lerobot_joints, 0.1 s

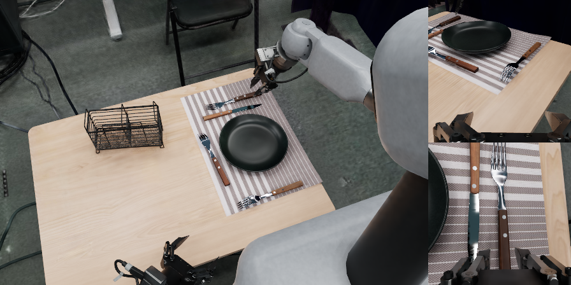R joints -3 64 -24 48 -19 -10 -64, 694 -187 50, 28 25 -93, 96 -2 29, 29. L joints 116 -53 -43 -128 -12 7 40, 243 139 100, 48 -69 -54, -82 -57 0, 88. Camera -46 204 1036, 51 -17 -84, -33 -94 -1
{"right_j1.pos": -3.3, "right_j2.pos": 64.1, "right_j3.pos": -24.3, "right_j4.pos": 48.5, "right_j5.pos": -19.4, "right_j6.pos": -9.9, "right_j7.pos": -64.0, "right_grip.pos": 34, "left_j1.pos": 115.9, "left_j2.pos": -53.1, "left_j3.pos": -43.3, "left_j4.pos": -127.7, "left_j5.pos": -12.2, "left_j6.pos": 7.5, "left_j7.pos": 40.1, "left_grip.pos": 100}

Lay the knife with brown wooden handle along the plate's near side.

{"right_j1.pos": 0.3, "right_j2.pos": 71.5, "right_j3.pos": -29.8, "right_j4.pos": 48.7, "right_j5.pos": -24.4, "right_j6.pos": -22.4, "right_j7.pos": -69.8, "right_grip.pos": 34, "left_j1.pos": 115.9, "left_j2.pos": -53.1, "left_j3.pos": -43.3, "left_j4.pos": -127.7, "left_j5.pos": -12.2, "left_j6.pos": 7.5, "left_j7.pos": 40.1, "left_grip.pos": 100}
